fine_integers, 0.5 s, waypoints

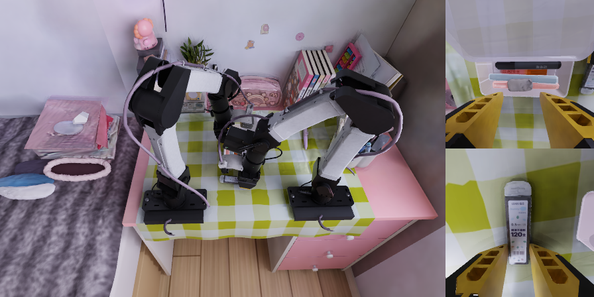R 75 4 13, 2 17 -99, 99 -14 0, 29. L 233 53 73, 4 -20 -98, -100 5 -5, 54. Camera -382 90 743, 63 -2 -77, -3 -100 0
7473,430,1275,-22840,-19820,-1961,2904,23276,5288,7345,20724,-21910,2666,5443

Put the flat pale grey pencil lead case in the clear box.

7650,622,2617,-23191,-19488,-2019,0,23064,8041,11112,22746,-19588,3266,5340
